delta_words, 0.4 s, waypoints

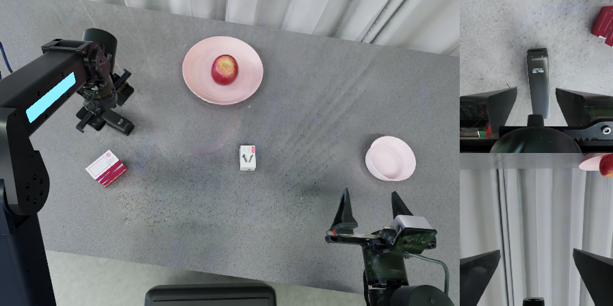R 277 484 94, 7 14 99, -100 -3 7, 85. L -254 651 330, -16 98 12, -53 1 -85, 55. Camera 715, 6 94 33, 100 -6 0

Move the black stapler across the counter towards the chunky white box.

R right 0 L left 11 up 1 away 1 tipnear 1 ccw 4 close 1
